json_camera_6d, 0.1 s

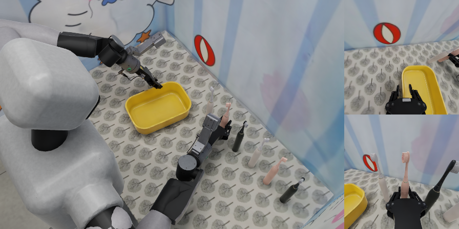R 193 25 1187, 58 -56 59, 81 50 -31, 24. L -60 -126 1283, 54 34 77, 41 69 -59, 36. Camera 1118, 0 -52 -85
{"right": {"position": [0.193, 0.025, 1.187], "rotation": [0.125, -0.658, -0.743, 0.808, 0.502, -0.308], "gripper": 0.024}, "left": {"position": [-0.060, -0.126, 1.283], "rotation": [0.738, -0.635, -0.230, 0.411, 0.693, -0.593], "gripper": 0.036}}

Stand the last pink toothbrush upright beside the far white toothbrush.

{"right": {"position": [0.193, 0.025, 1.187], "rotation": [0.125, -0.657, -0.743, 0.808, 0.503, -0.309], "gripper": 0.000}, "left": {"position": [-0.059, -0.124, 1.288], "rotation": [0.736, -0.638, -0.226, 0.418, 0.691, -0.589], "gripper": 0.036}}
